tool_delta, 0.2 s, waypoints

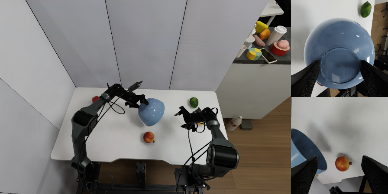R 213 906 450, -48 83 29, 49 53 -69, 75. L -22 888 552, 68 74 0, 73 -68 -7, 73. Camera 1091, 0 82 57, 100 0 0

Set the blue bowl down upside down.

R515505495493514476508 L503496506516499519488
